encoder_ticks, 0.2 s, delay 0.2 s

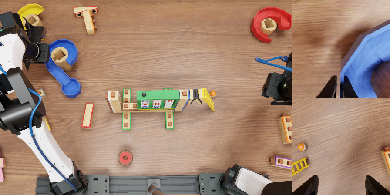R joints -21 78 73 -69 -1 -3, 269 -355 220, 28 -9 -95, -32 -95 0, 52. L joints 22 129 102 -49 6 23, 463 413 57, 26 -2 -97, -3 -100 1, 8. Camera 26 42 910, 31 -2 -95, -1 -100 2
1804,2933,2883,1266,2033,2015,52,2293,3520,3205,1495,2120,2306,8

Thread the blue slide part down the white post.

1804,2933,2883,1266,2033,2015,52,2293,3521,3206,1494,2118,2304,0
